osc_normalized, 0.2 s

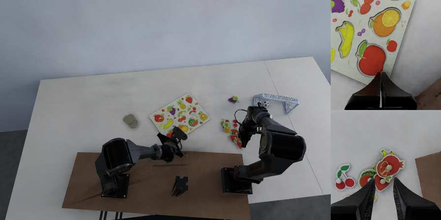R 196 -357 77, -5 -13 -99, -93 36 0, 26. L 198 8 19, 47 -9 -88, -65 -71 -27, 0. Camera -98 40 976, 46 -1 -89, -3 -100 -1

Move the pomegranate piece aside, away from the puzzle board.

[-0.009, -0.013, -0.033, 0.002, -0.006, -0.030, 0.47, 0.006, 0.002, 0.000, 0.000, 0.011, 0.003, 1.00]
